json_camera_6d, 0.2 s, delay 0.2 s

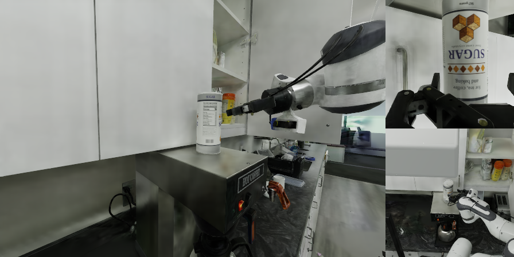R 112 -48 425, -96 25 9, -7 7 -99, 88. Camera 551, 1 -100 -7
{"arm": {"position": [0.112, -0.048, 0.425], "rotation": [0.256, 0.965, 0.052, -0.069, 0.072, -0.995], "gripper": 0.088}}

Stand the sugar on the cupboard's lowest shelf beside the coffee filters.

{"arm": {"position": [0.065, -0.042, 0.439], "rotation": [0.264, 0.964, 0.041, -0.076, 0.063, -0.995], "gripper": 0.088}}
